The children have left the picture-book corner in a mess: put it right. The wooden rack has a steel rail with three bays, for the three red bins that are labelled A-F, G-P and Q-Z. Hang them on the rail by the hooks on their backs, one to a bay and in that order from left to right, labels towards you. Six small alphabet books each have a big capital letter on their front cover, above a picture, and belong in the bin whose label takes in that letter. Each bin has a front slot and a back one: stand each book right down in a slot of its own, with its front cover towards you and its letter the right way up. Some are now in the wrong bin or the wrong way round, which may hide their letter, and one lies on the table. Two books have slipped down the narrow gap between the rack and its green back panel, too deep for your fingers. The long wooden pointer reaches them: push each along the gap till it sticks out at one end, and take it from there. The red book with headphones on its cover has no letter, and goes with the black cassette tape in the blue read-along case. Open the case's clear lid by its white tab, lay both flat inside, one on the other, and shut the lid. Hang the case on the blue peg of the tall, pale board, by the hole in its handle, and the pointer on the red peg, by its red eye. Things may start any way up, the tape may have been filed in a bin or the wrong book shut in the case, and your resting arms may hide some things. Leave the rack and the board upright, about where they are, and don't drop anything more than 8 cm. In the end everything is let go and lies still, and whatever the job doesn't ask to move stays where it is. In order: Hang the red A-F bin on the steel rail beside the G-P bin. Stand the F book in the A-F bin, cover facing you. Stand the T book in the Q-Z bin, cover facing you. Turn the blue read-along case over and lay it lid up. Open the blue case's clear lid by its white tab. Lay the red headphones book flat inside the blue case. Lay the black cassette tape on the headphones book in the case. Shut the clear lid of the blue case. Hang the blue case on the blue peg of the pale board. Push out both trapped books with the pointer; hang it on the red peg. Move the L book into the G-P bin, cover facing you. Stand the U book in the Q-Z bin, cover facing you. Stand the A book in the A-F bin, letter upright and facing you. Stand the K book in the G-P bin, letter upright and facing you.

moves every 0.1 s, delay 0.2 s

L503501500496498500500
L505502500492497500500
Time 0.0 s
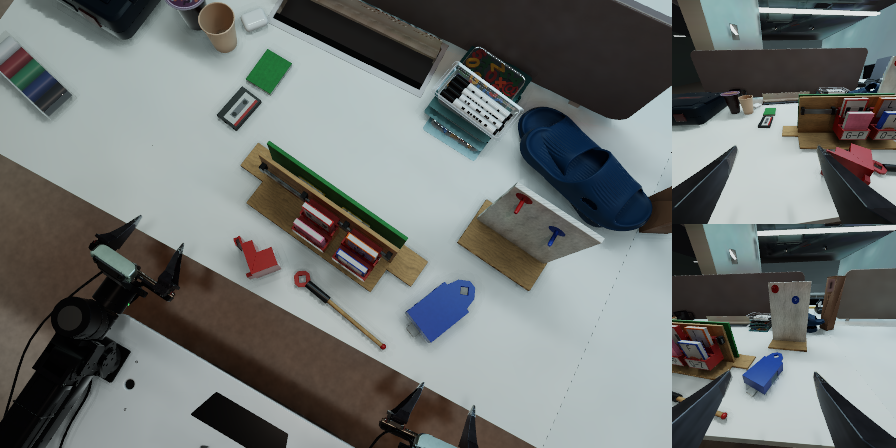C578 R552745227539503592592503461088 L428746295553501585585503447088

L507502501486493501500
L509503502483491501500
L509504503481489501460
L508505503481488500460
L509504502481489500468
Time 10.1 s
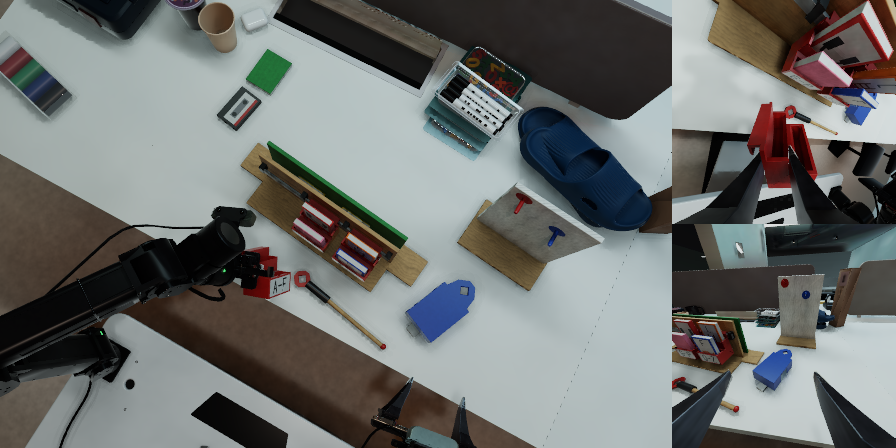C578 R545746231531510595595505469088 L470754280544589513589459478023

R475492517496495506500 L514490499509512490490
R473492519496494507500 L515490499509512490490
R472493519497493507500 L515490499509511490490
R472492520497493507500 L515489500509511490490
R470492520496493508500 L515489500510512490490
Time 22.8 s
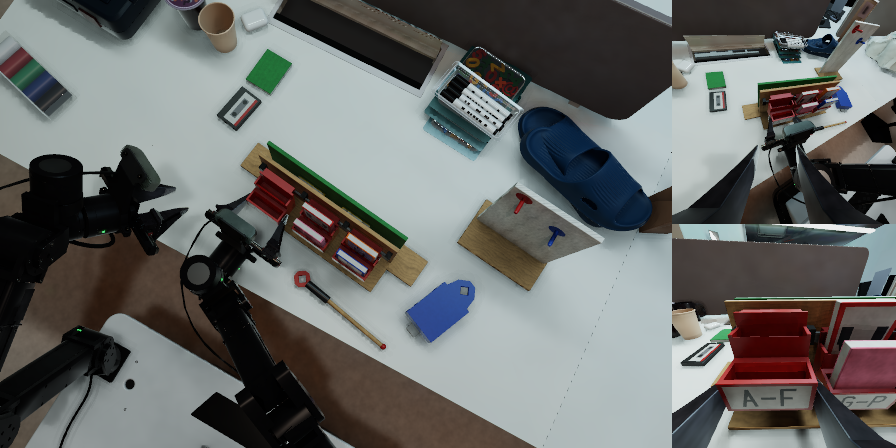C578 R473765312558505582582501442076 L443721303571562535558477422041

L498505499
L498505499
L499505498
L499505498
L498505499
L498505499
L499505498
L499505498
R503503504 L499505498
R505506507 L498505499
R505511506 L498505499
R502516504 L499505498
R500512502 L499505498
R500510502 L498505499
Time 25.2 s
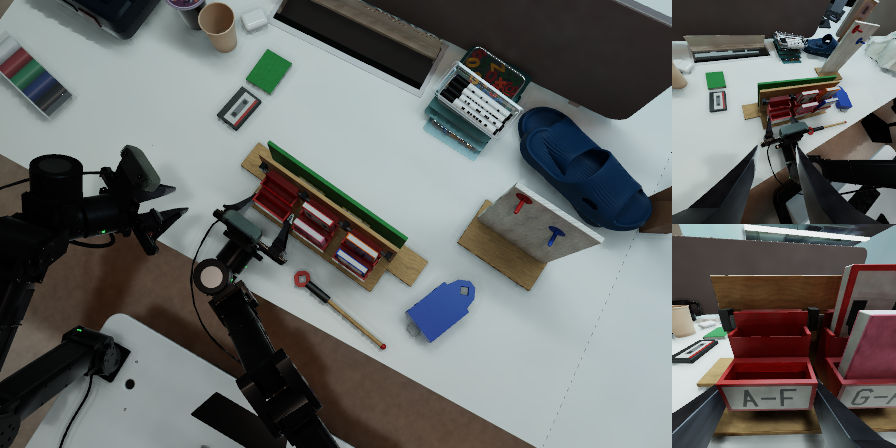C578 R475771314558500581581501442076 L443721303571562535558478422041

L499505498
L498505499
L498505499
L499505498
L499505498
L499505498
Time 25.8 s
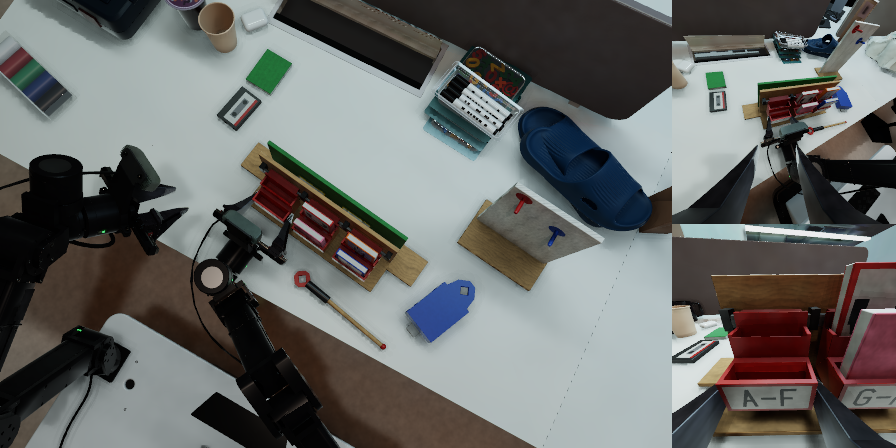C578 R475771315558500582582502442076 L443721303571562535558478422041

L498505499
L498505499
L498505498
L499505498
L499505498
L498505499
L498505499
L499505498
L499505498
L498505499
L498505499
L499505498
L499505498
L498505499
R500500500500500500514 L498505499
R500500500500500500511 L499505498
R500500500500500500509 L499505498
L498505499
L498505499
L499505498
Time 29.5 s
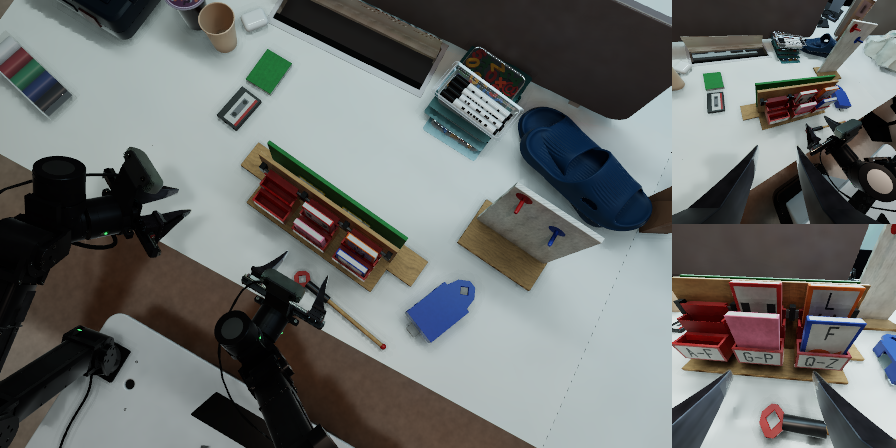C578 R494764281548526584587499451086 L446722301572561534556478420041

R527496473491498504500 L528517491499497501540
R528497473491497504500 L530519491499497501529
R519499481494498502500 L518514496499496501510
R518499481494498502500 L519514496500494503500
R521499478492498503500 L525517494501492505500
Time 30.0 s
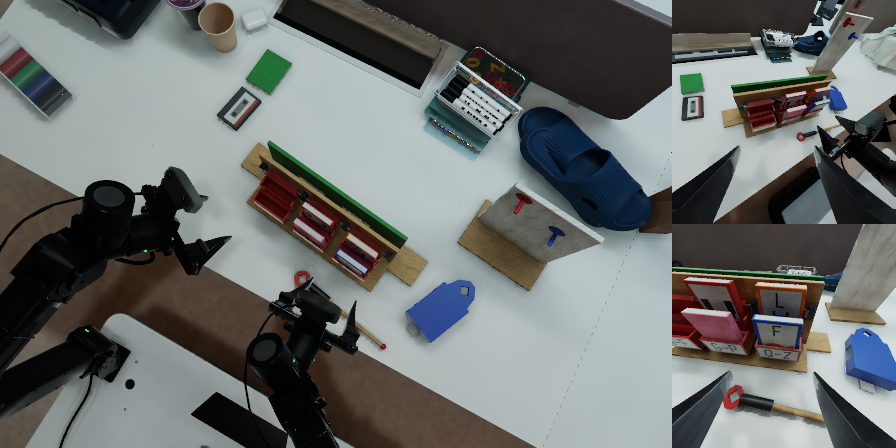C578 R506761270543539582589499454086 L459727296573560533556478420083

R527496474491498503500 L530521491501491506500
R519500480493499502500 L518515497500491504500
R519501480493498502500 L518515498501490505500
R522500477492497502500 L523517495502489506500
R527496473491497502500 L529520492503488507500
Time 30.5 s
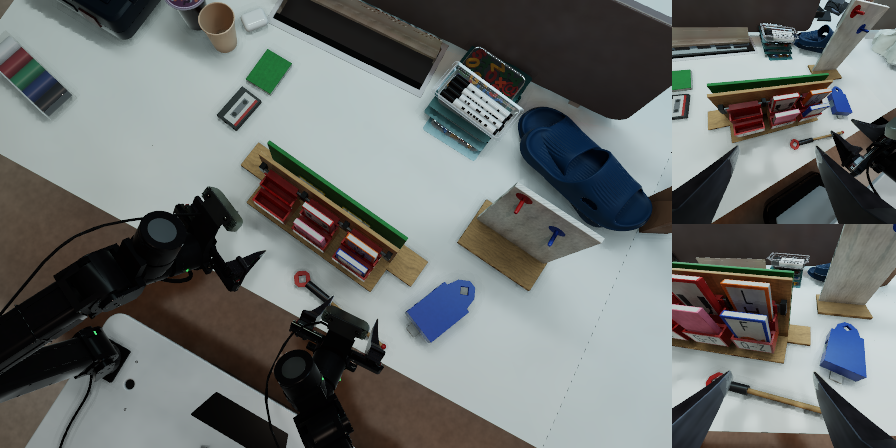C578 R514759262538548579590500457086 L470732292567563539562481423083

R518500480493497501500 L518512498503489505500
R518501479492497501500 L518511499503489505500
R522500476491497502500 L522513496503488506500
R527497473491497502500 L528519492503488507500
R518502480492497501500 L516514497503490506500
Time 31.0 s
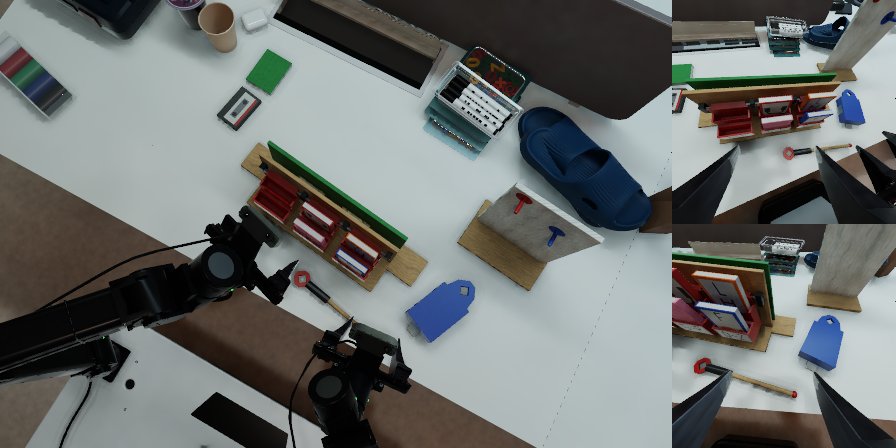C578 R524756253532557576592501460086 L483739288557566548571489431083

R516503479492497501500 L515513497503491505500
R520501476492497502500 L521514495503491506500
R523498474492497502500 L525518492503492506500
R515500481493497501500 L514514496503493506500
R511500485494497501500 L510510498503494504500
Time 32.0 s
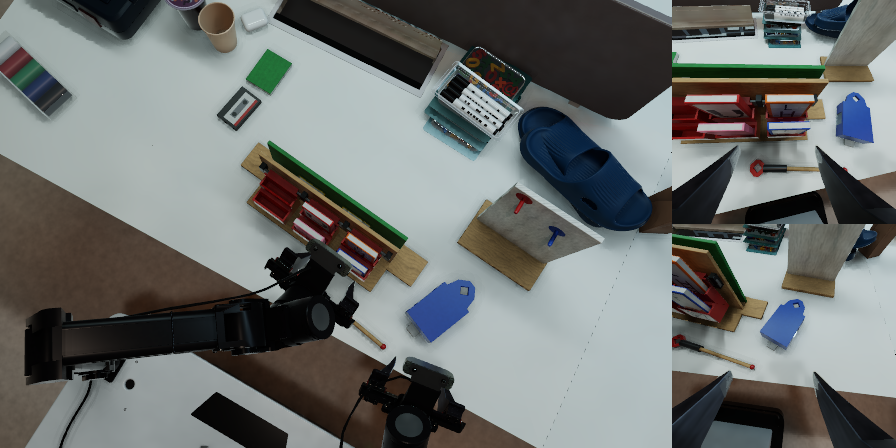C578 R541753236525569568594501465086 L505749280545569557581497441083

R504500495 L501505502502498502500
R504499495 L501505502502498502500
R505499494 L502505501502498503500
R504499494 L503505500503498503500
R503500495 L500504501503498503500
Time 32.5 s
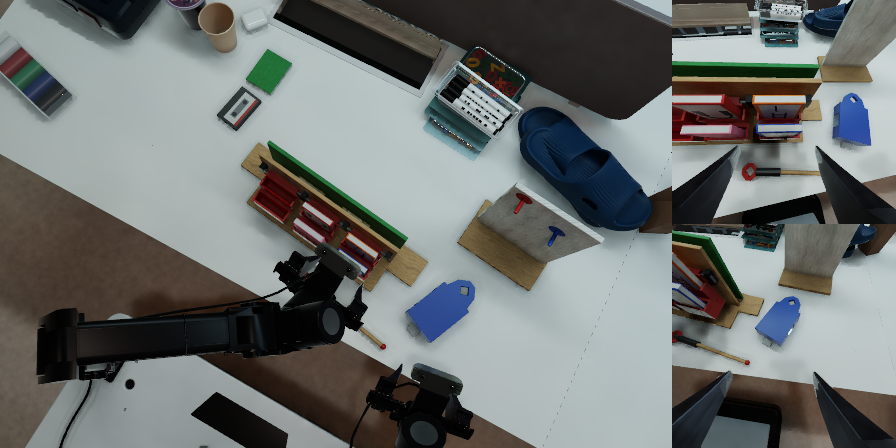C578 R544752234524570567594501466086 L508751278545569557581496441083

R501501497 L497504503503497503500
L495502504502497502500
L495502504502498502500
L495503504502498503500
L495503504502498503500
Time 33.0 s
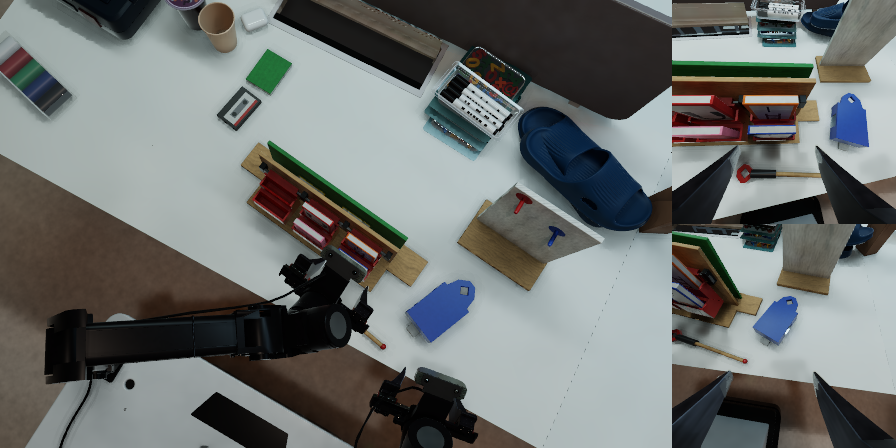C578 R545752233524570567594501466086 L510752278545569557581496441083

L494503504502498503500
L494503504502498503500
L494503504502498503500
L494503504502498503500
L494503503502498503500
L495502503502498503500
L497502502
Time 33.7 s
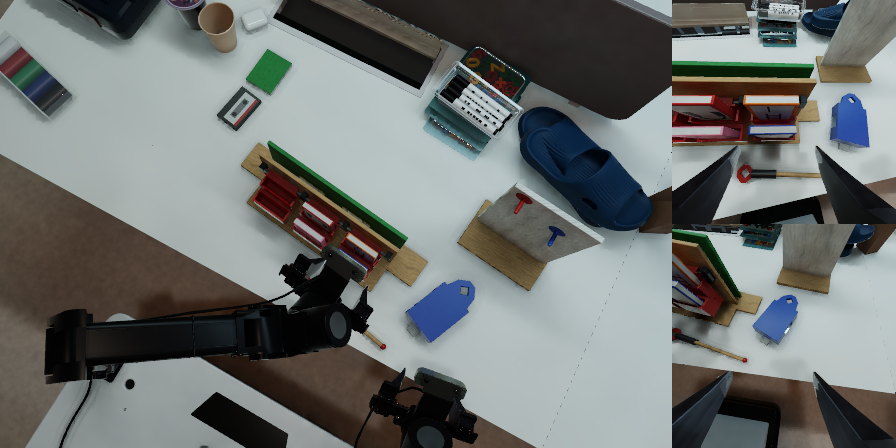C578 R545752232524571567594501466086 L509752278544569558581498442083

L498502502
L498501501
L498500501
L498500502
L498501501
L498500501
L498500502
L498501501
L498500501
L498500501
L498501501
L498500501
L498500502
L503507507
L508514513501500500500
L511518515
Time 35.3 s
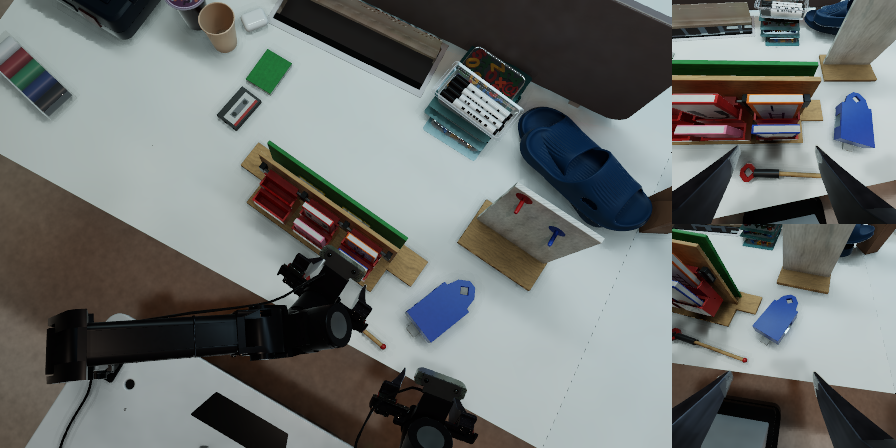C578 R545752232524571567594501466086 L509753279542569559582499442083

L510517514
L508513510
L506510507
L503506504501501501467
L502502501501501501467
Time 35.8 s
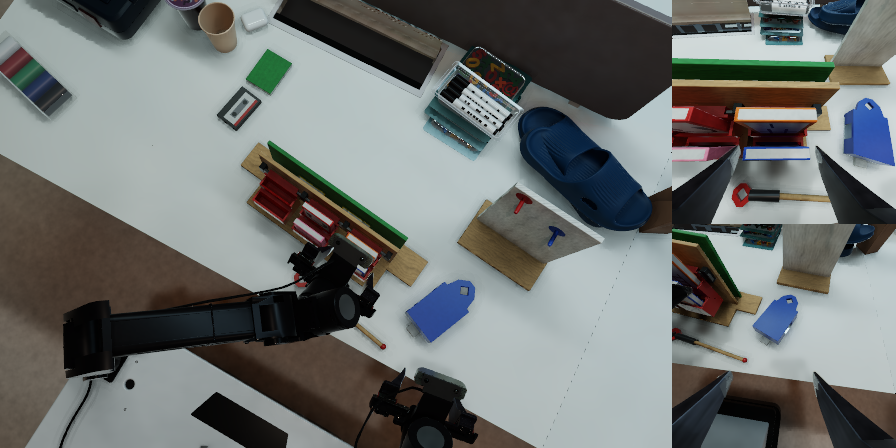C578 R545752232524571567594501466086 L512759285542568559582498443083

L501501500501501501479
L500501500501500501488
L500501500501500501488
L500501500500500501488
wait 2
L499491500
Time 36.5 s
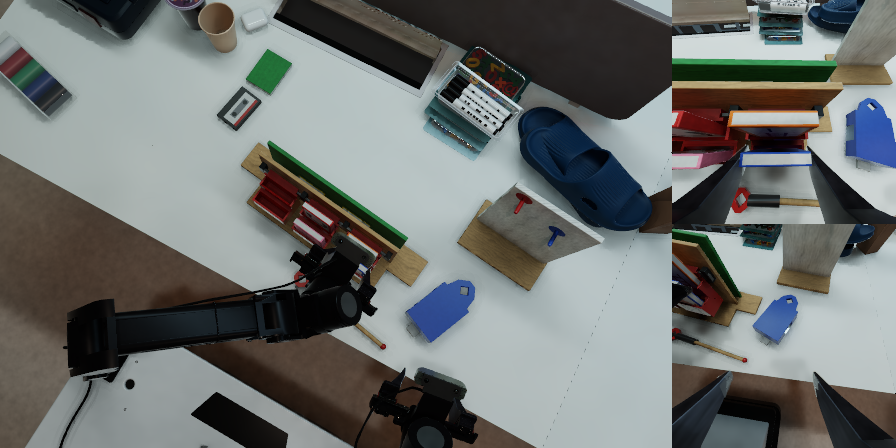C578 R545752232524571567594501466086 L513760285543568559582499442063

L499481500
L499475500
L498474499
L498476498
L496479496
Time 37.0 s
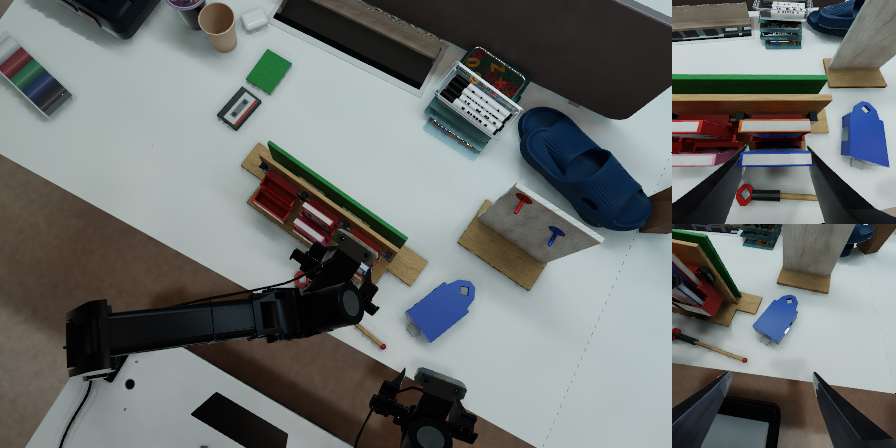C578 R545752232524571567594501466086 L513754286542569559582500442063

L484485490501500501490
L473487485502499502490
L464491493502499503490
L460494504502499503490
L465496509502499503490
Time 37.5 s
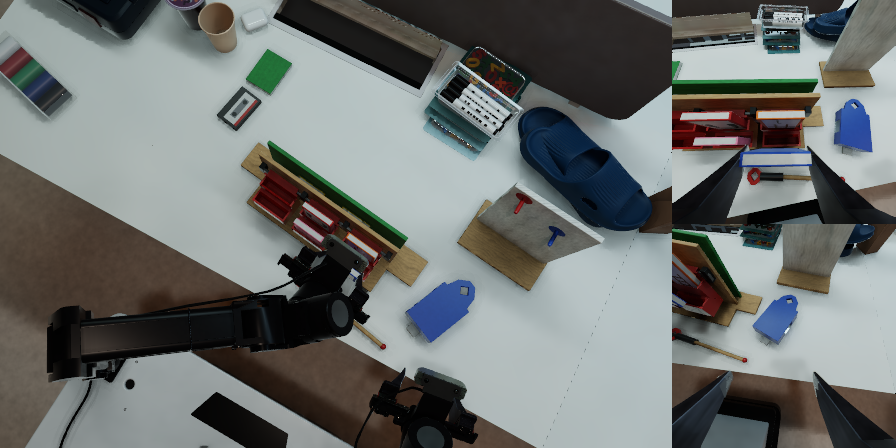C578 R545752232524571567594501466086 L506746281542569559581501441063

L468497513503499503490
L468500517503500503490
L467500521502500503490
L471499523502501503490
L473501524502501503490
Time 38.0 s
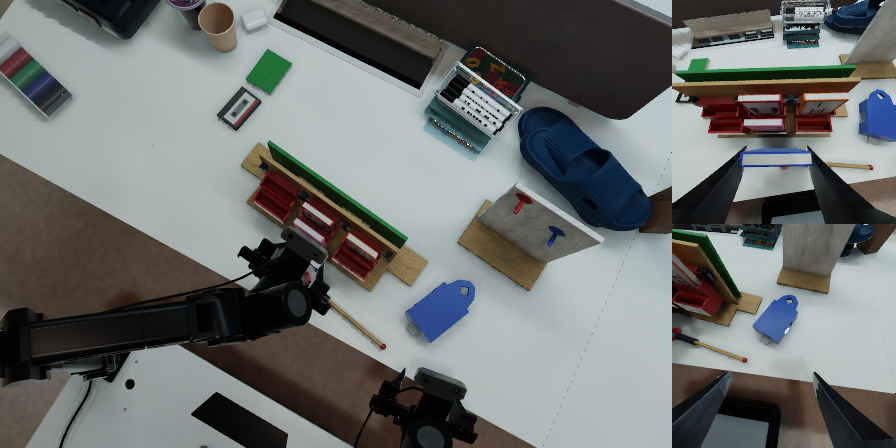C578 R545752232524571567594501466086 L491745287537569561582506443063

L475502525502501503490
L478502528501501503490
L483502528501502502490
L487503524502502502490
L494501513
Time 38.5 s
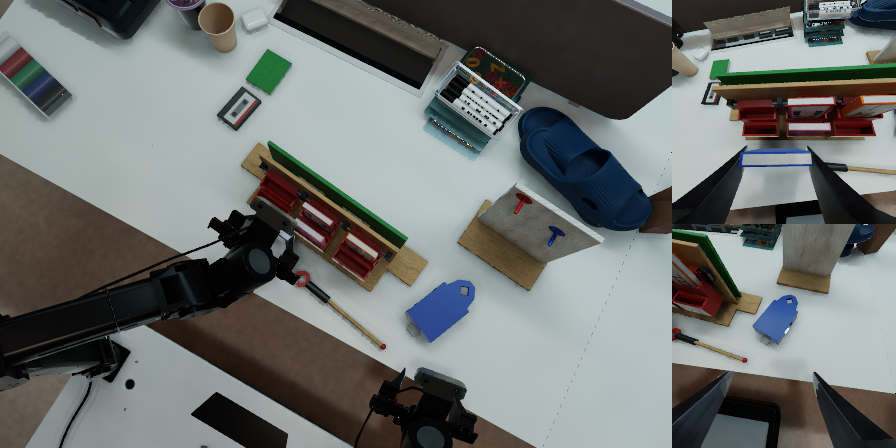C578 R545752232524571567594501466086 L478746299534570563583510444063

L498501512
L499501513
L499502515
L501503512500501501490
L502502509
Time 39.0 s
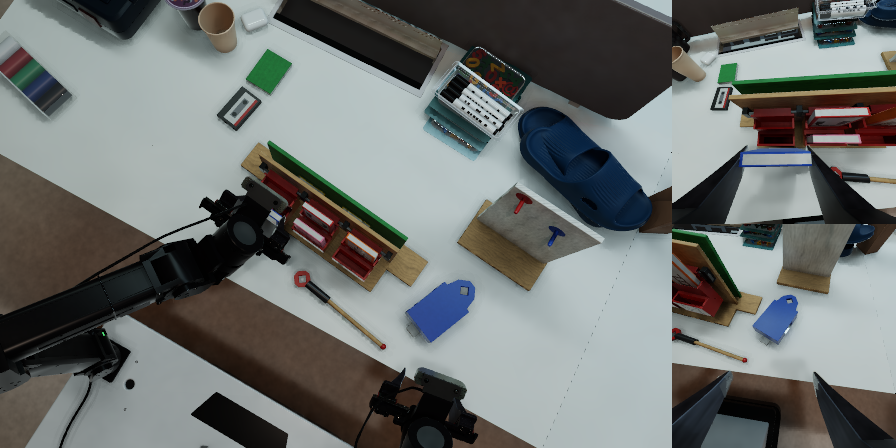C578 R545752232524571567594501466086 L474747307533570563582512444063

L502500506
L502500506501501501490
L504500507
L504501508
L503501507
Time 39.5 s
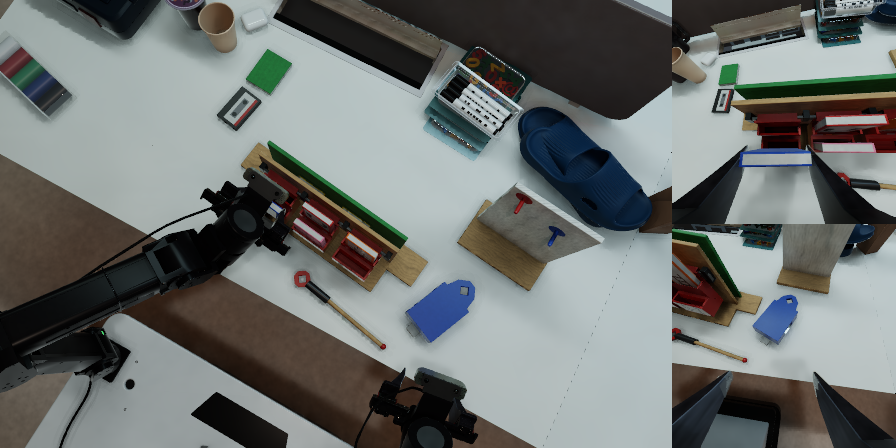C578 R545752232524571567594501466086 L475748311533570563581513443063

L503500504
L502499502
L502498501
L502499501
L502499501
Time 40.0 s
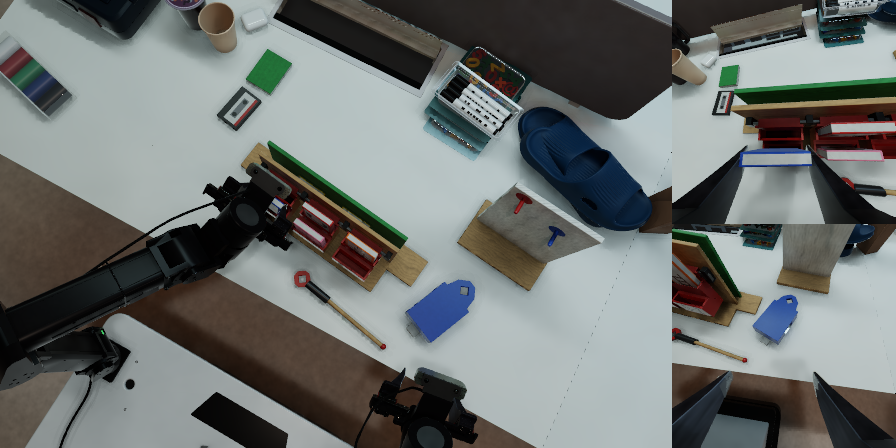C578 R545752232524571567594501466086 L475749313533570563581513443063

hold
hold
L502499501
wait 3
L500504499
L500509498501501499490
L501510497
L504505496
L505503497
L503506498
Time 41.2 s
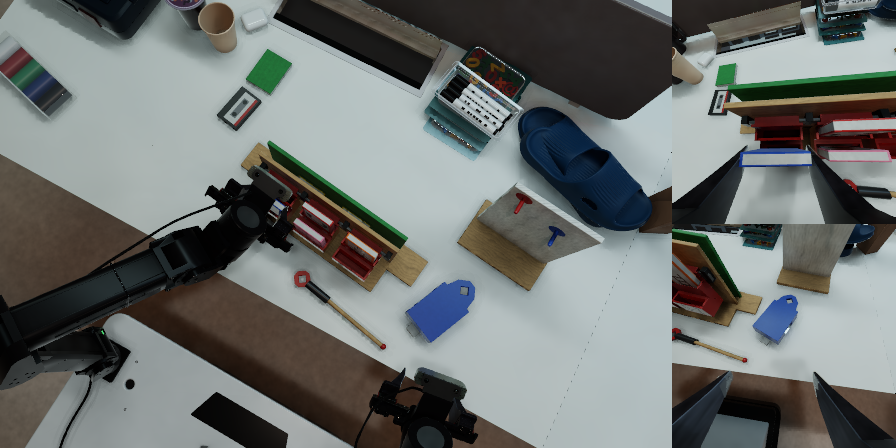C578 R545752232524571567594501466086 L476751312534569564581513442063

L499510500499499499490
L498512500
L497513501497500496490
L497511502496500495490
L498508502496500494490
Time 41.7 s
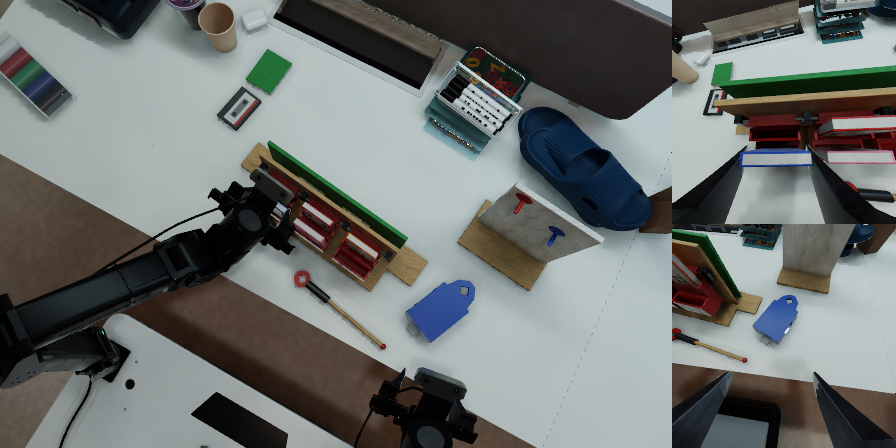C578 R545752232524571567594501466086 L476755312535569563581512442063

L498506502497499494490
L498504501498500495490
L498504500498500496490
L498504501497500496490
L498504501498500496490
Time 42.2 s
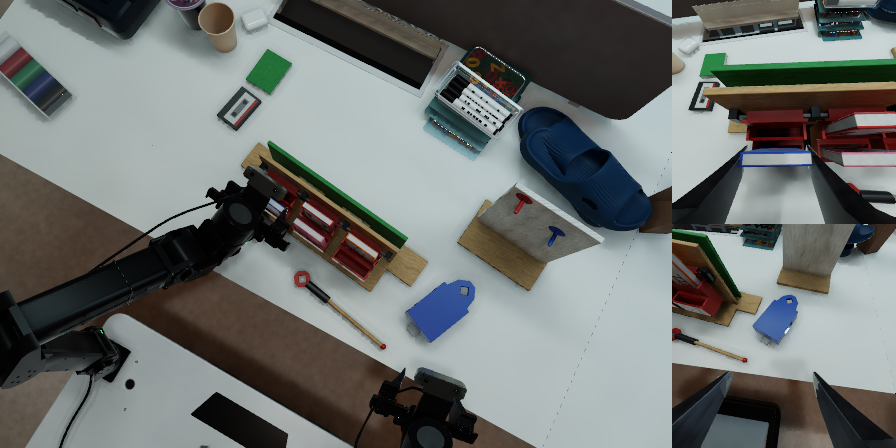C578 R545752232524571567594501466086 L474759313539570560581504442063

L499502500499499497490
hold
hold
hold
hold
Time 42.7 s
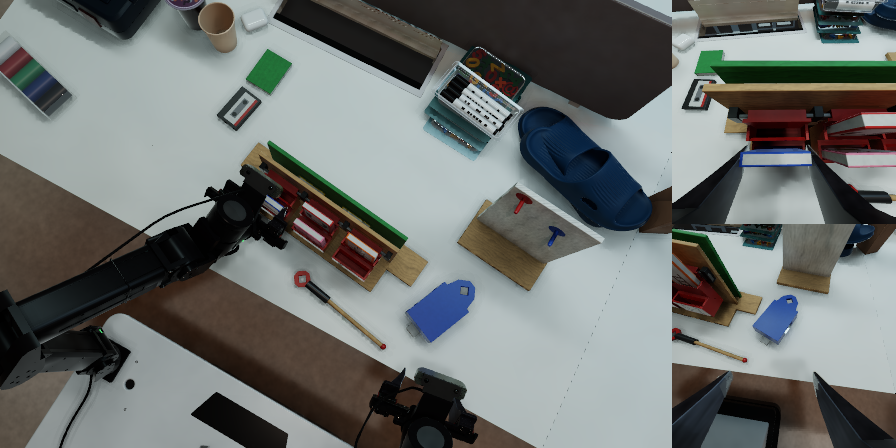C578 R545752232524571567594501466086 L474760313542570559582500442063

hold
hold
L499501499499500501514
L499501499499500501512
L499501500500500501509
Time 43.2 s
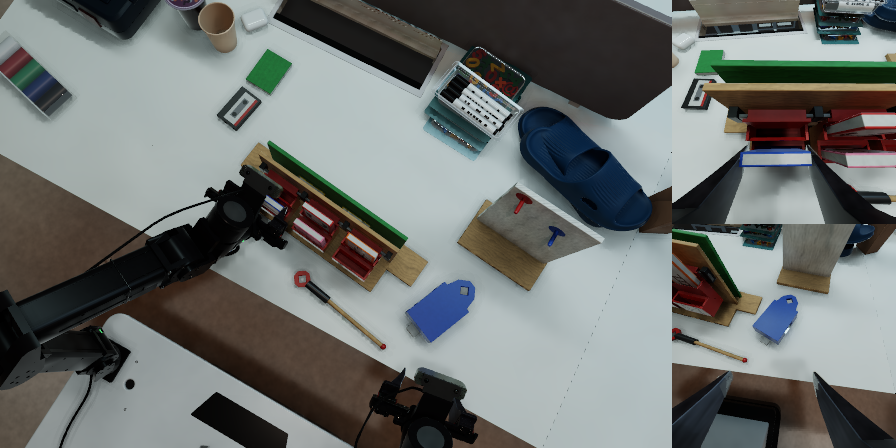C578 R545752232524571567594501466086 L474760313542569559582499443064

hold
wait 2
L497492495
L493485489501500499500
L490481485
L488484485
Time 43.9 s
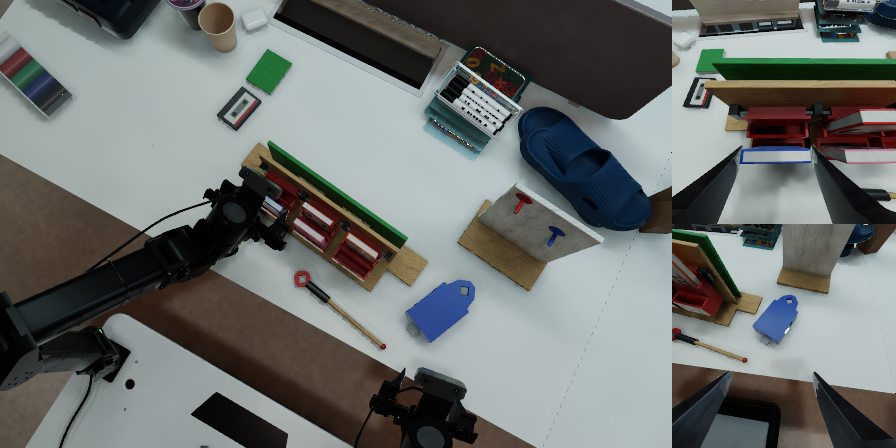C578 R545752232524571567594501466086 L473757311542569559582500442074

L494485479
L500485472
L515491472499500500509
L522497478500499500509
L523503483500499500506
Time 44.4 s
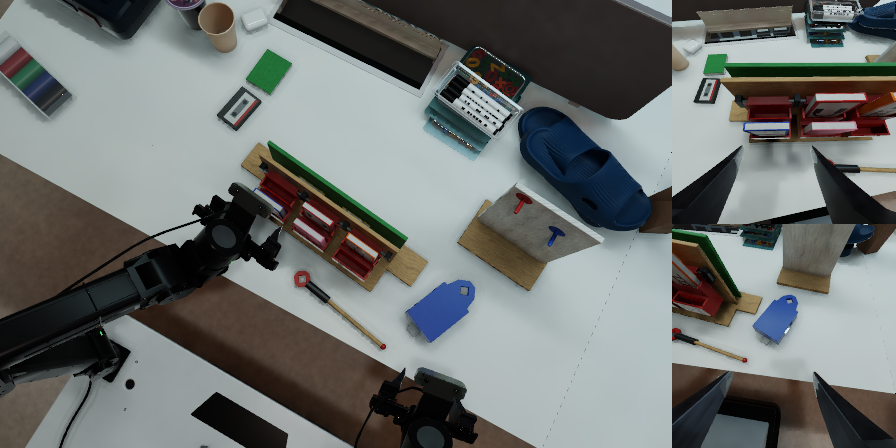C578 R545752232524571567594501466086 L474749301543568559581500441078

L514503489
L512502493
L512501495
L512502495
L509502496
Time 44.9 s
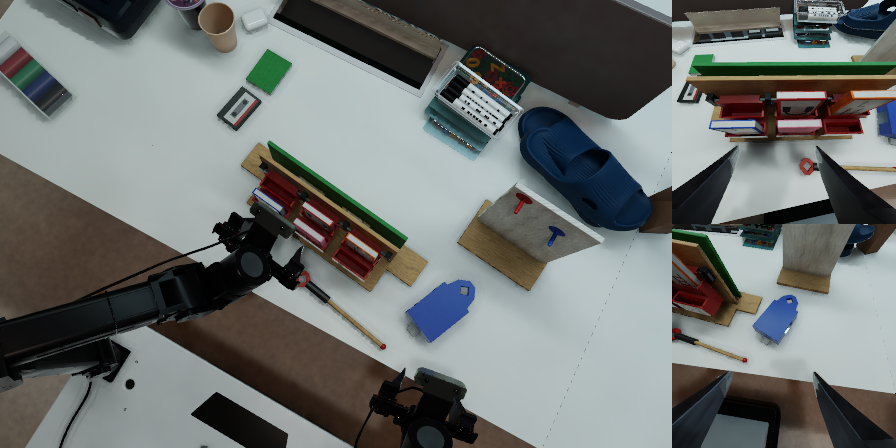C578 R545752232524571567594501466086 L482750295543568559581500441083

L507502496
L505502497
L505501498
L505501498
L505501497
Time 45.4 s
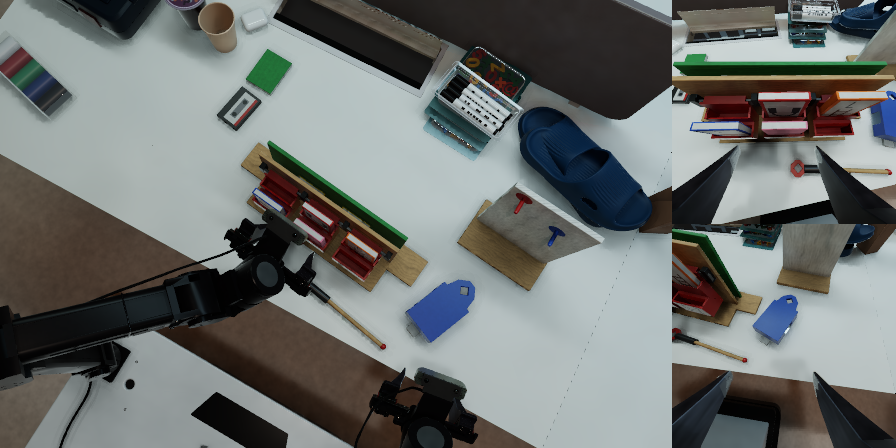C578 R545752232524571567594501466086 L486751293543568559581499441083

L504501497
L502501499
hold
hold
hold
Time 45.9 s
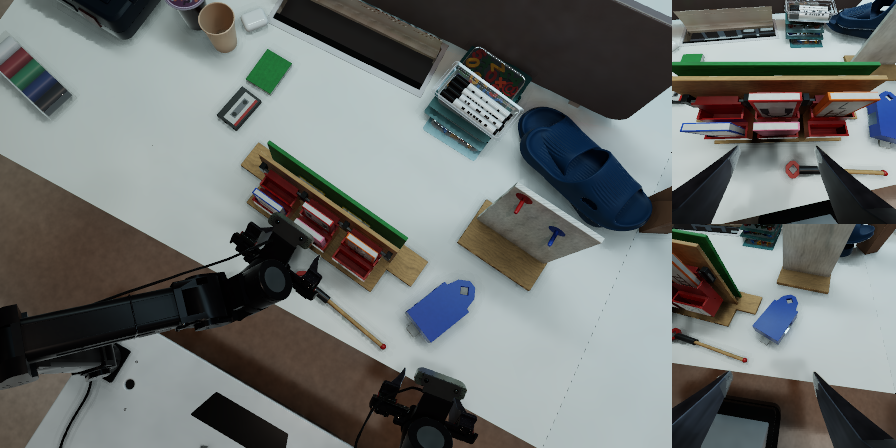C578 R545752232524571567594501466086 L488751291543568559581499442083

hold
hold
hold
L504507506
L509513512501500499500
L511516515
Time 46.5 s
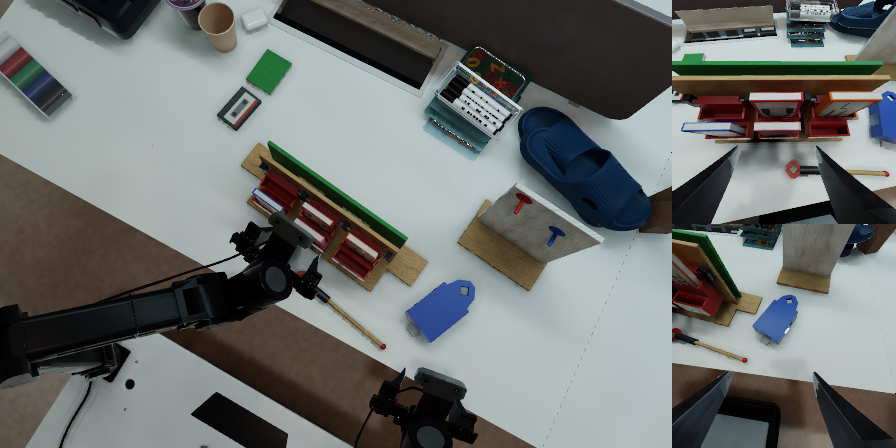C578 R545752232524571567594501466086 L488752292542568559581500442083

L512515514
L510512510
L508509506
L506503503500502499467
L504501501500502499467
